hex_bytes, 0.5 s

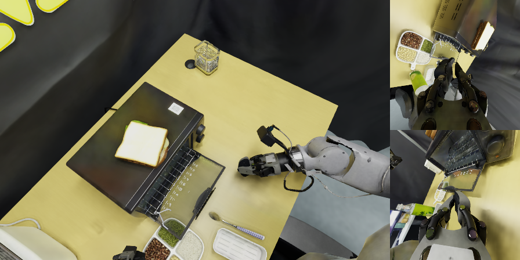R 137 641 173, -96 27 -11, 11 67 74, 0. L -130 479 -37, -7 75 66, -8 -67 74, 0. Camera 765, 0 90 43, 100 0 0

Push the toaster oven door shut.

6D395A8307A2757C75FFF800800800800800800FFF
